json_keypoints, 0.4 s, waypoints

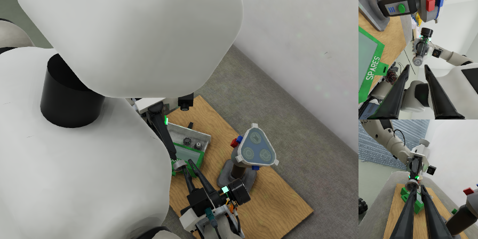R 191 21 116, 20 97 11, 93 -23 29, 4. L 189 67 117, -15 -98 -16, -11 -14 98, 31. Camera -46 -261 819, 34 44 -83, 79 -61 0
{"right": {"points": [167.1, -95.3, 102.2, 180.2, 24.2, 112.1, 202.8, 18.7, 119.1]}, "left": {"points": [206.6, 183.8, 135.7, 186.2, 63.0, 141.5, 191.8, 70.2, 91.8]}}

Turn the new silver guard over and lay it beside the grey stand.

{"right": {"points": [174.1, -114.4, 135.0, 175.3, 4.9, 118.8, 193.4, 4.2, 127.3]}, "left": {"points": [207.0, 185.2, 135.7, 186.8, 64.5, 140.8, 192.3, 71.7, 91.9]}}
